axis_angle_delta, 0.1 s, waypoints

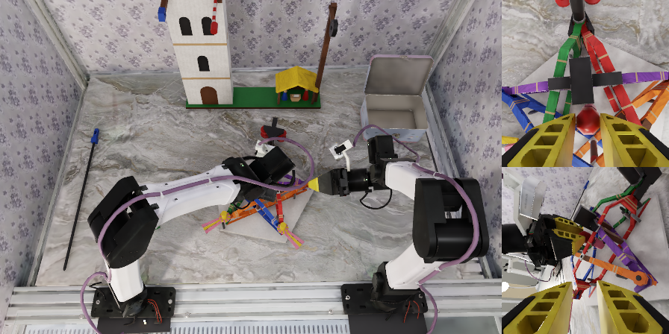R 265 -148 109, 8 95 -29, 49 -29 -82, 23. L 283 -14 89, 49 -12 -86, -31 -95 -4, 22. Camera -152 2 953, 49 1 -87, -1 -100 -2

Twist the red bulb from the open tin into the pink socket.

right position: 0.0 0.0 0.1; rotation: 0.63 -0.54 0.56 0.1
left position: -0.2 0.1 0.0; rotation: 0.21 0.13 -0.97 3.7; gripper: 4.0
